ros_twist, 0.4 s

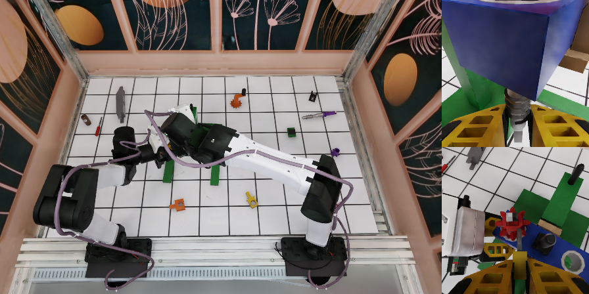R 282 96 243, 64 32 -70, 44 -90 -2, 9. L 318 128 128, 44 -86 -27, -89 -46 0, 15. Camera -167 -5 967, 49 -1 -87, -1 -100 1

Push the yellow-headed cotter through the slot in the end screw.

right_twist: {linear: {x: 0.000, y: 0.001, z: 0.002}, angular: {x: 0.00, y: 0.00, z: 0.00}}
right_gripper: {position: 0.000}
left_twist: {linear: {x: 0.000, y: 0.000, z: 0.000}, angular: {x: 0.00, y: 0.00, z: 0.00}}
left_gripper: {position: 0.000}
